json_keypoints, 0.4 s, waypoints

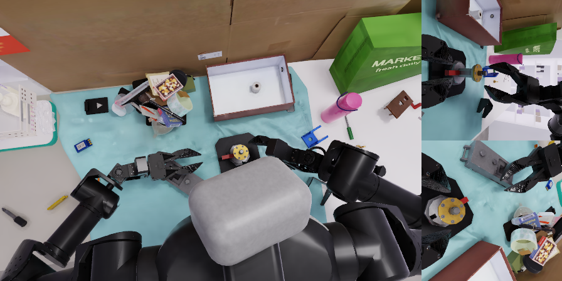R 242 -86 128, 28 61 -74, 91 -42 0, 61. L 241 72 118, 9 -96 -25, -100 -9 0, 21. Camera 139 44 1116, 16 -2 -99, -12 -99 0
{"right": {"points": [208.1, -159.3, 217.2, 204.9, -69.3, 128.2, 278.3, -102.8, 128.3]}, "left": {"points": [230.5, 187.7, 148.0, 220.5, 70.0, 118.3, 261.6, 73.8, 118.2]}}

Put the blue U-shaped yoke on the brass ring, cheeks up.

{"right": {"points": [193.2, -288.5, 213.6, 213.2, -201.8, 121.8, 271.8, -267.2, 115.0]}, "left": {"points": [230.4, 187.7, 148.0, 219.9, 70.0, 118.3, 262.2, 73.9, 118.1]}}
